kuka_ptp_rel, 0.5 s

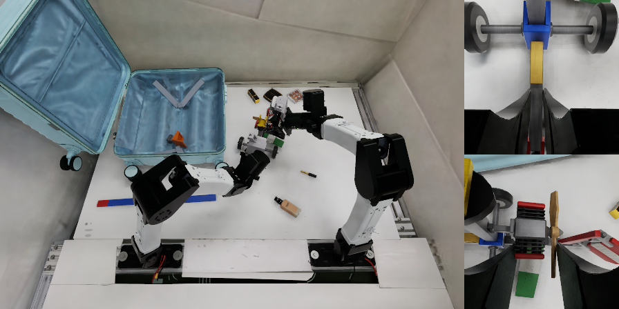R joints 12 108 71 -3 -47 -45, 443 -102 110, 35 82 -45, 94 -29 20, 47. L joints -56 112 58 15 -30 -22, 326 -35 27, 80 -27 -54, -32 -95 -1, 14. Camera -115 39 850, 51 0 -86, -1 -100 -1

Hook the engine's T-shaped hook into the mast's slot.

R: PTP_REL {A1 0.01, A2 0.12, A3 0.17, A4 -0.02, A5 0.04, A6 0.02}
R: GRIP(1.2)
L: GRIP(0.0)
